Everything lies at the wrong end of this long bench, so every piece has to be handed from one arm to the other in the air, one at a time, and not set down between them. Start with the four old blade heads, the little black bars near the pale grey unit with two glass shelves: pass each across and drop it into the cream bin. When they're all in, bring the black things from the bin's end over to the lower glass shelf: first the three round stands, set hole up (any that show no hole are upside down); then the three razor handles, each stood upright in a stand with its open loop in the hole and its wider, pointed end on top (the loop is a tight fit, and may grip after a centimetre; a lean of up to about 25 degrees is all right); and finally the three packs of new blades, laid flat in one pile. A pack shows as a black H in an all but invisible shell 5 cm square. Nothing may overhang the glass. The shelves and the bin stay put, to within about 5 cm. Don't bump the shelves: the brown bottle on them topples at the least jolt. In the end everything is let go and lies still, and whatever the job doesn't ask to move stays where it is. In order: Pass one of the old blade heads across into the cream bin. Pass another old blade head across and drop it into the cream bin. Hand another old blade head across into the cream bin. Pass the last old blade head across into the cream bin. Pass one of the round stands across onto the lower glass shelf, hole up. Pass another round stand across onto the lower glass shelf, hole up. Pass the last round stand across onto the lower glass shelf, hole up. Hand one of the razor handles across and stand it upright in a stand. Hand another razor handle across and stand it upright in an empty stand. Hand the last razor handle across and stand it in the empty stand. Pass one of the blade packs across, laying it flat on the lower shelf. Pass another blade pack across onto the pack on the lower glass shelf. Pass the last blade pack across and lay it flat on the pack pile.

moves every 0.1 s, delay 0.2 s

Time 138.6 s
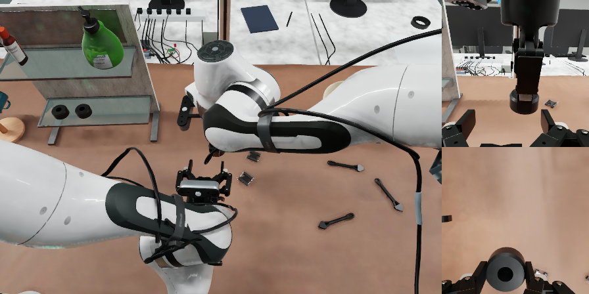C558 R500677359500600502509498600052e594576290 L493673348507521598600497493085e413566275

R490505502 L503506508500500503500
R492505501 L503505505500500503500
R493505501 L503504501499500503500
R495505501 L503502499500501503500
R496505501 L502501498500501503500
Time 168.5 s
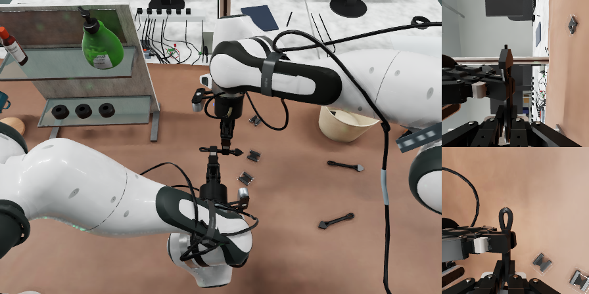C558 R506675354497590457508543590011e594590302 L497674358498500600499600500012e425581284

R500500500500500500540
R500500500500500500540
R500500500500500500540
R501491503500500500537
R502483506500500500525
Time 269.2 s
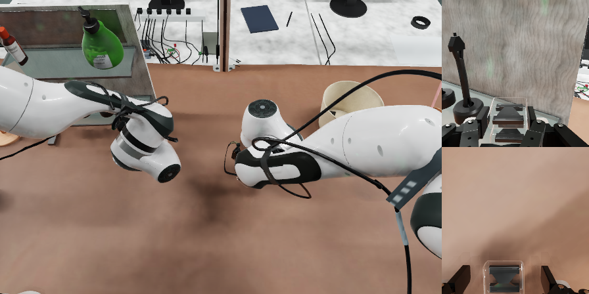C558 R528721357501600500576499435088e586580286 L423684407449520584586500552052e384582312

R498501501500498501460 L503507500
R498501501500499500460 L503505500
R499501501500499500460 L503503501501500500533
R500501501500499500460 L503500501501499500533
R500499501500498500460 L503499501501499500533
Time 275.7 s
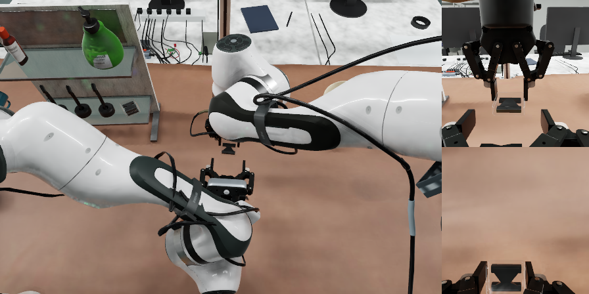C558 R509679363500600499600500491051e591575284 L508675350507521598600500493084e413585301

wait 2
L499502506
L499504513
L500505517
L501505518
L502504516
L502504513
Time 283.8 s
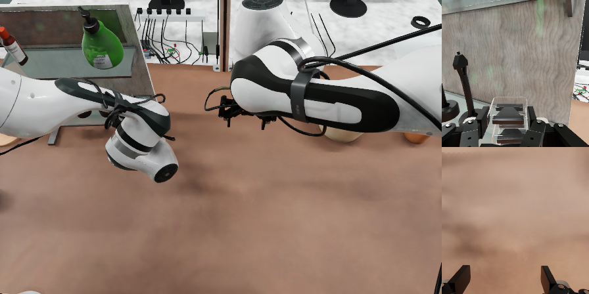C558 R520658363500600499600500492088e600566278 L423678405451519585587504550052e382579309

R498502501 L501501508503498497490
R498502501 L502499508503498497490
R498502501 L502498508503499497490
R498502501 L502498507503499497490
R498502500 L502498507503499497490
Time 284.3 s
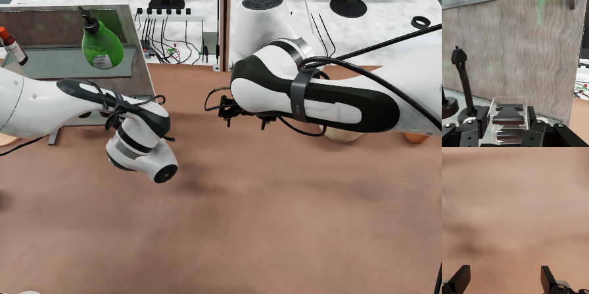C558 R520658363500600499600500492088e600566278 L422680406451520585587504550052e382580310

L502499507503499497490
L502499507502499497490
L501499506502499497490
L501499506502499497490
L501499506502499497490
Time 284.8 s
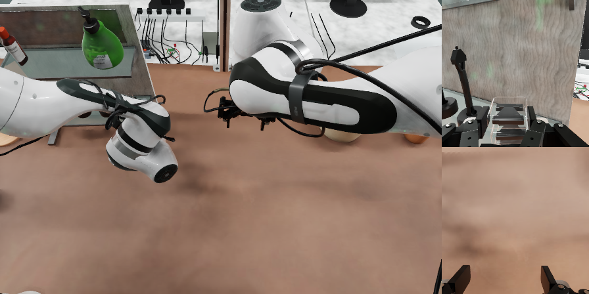C558 R519659363500600499600500492088e600566278 L422680406451519585587503550052e382580310

L501499506502499497490
L501499506502499497490
L501498506502499498490
L502498505
L503498502
L503498500
L503499499
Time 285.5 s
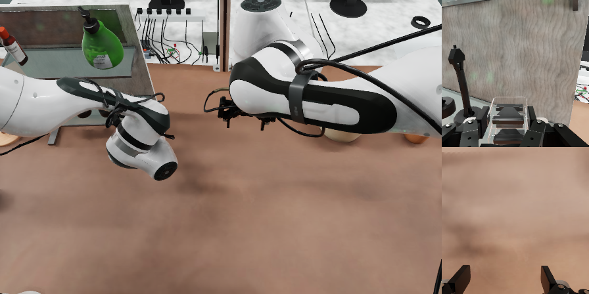C558 R519659363500600499600500492088e600566278 L422680407451520585586501550052e382580310

L502499500
hold
hold
hold
hold
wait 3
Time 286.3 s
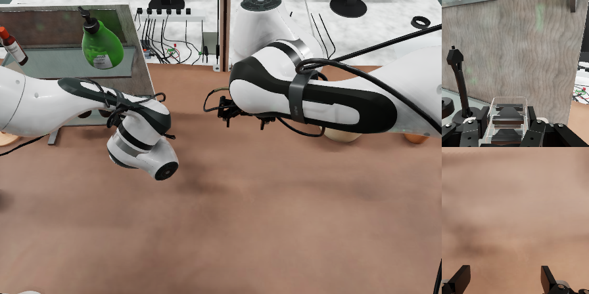C558 R519659363500600499600500492088e600566278 L423680408451519585587500550052e383580310

hold
L498500499
L498500499
L499503498
L501506497
L501506497
L501506497
L501504497500499500532
L500503498500499500532
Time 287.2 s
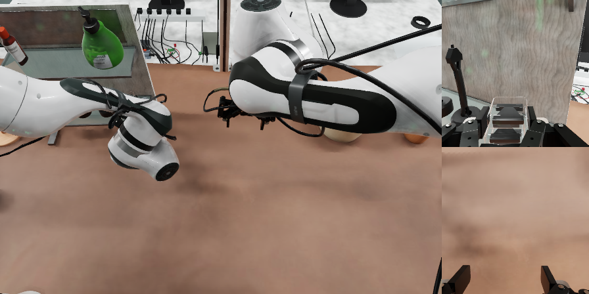C558 R519659363500600499600500492088e600566279 L423680408451519585587500550052e383580310

L500502498500499500533
L499501499500499500524
L502499494500499500512
L505497489
L511493479
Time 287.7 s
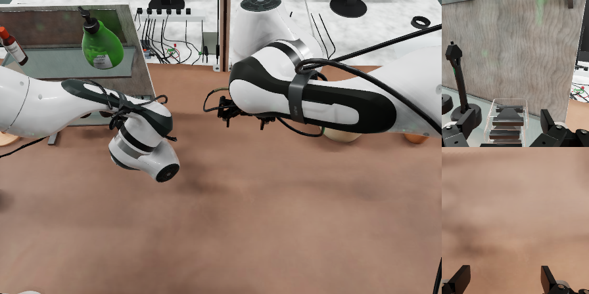C558 R519659363500600499600500492088e600566279 L424681407451519585587500550084e384581311

L514490473
L513488474
L510487474
L506487477
L503486479
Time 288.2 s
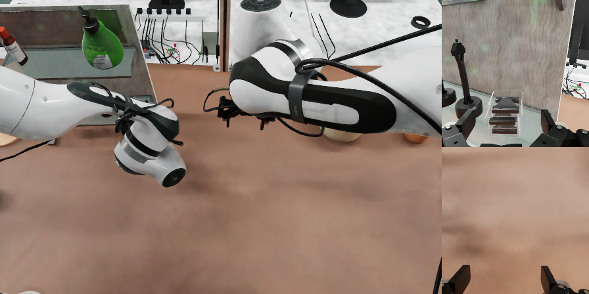C558 R519659363500600499600500492088e600566279 L429681402451521584586500551085e386581310

L501486481
L500485482
L499486485
L499486485
L499486485
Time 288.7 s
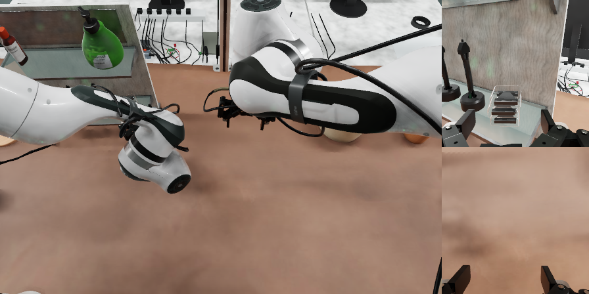C558 R519659363500600499600500492088e600566279 L432680397450521584586500551085e388580309

L499486484e497492494
L499486485e496492494
L498487487
L495489490
L493491493
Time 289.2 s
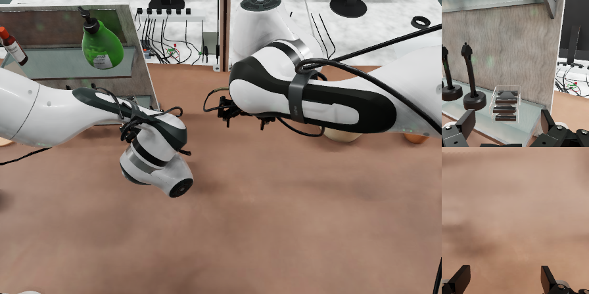C558 R519659363500600499600500492088e600566279 L433679395451520585586500551085e388579308

L492491494
L492491494
L492491494
L492491494
L492491494
L493492494
L495493495
L497495497
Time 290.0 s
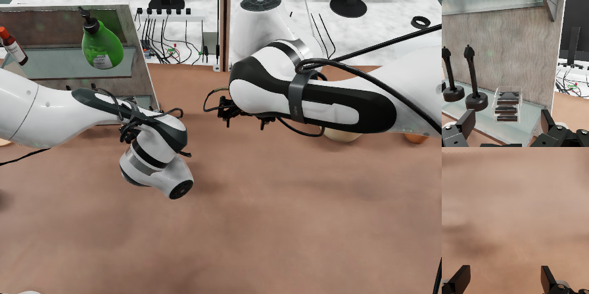C558 R519659363500600499600500492088e600566279 L433678393450520584586500551085e388579308

L499497499
L501500500
L502502501
L502503501
L502503501
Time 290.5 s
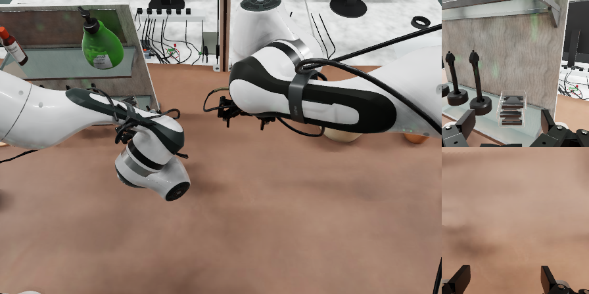C558 R519659363500600499600500492088e600566279 L432675392450519585586500550085e386577307

L502503501
L502503501
L502503501
L502503501
L502503501
L502503501
L502503501
L502503501
L502503501
L502503501
L502503501
L502502501
L502502501
L502501502
L501500502
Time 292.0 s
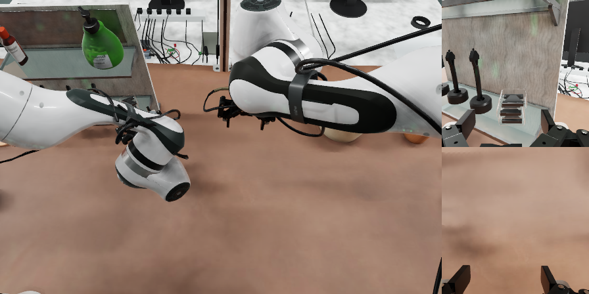C558 R519659363500600499600500492088e600566279 L432676392451519585586500550085e387577307

done
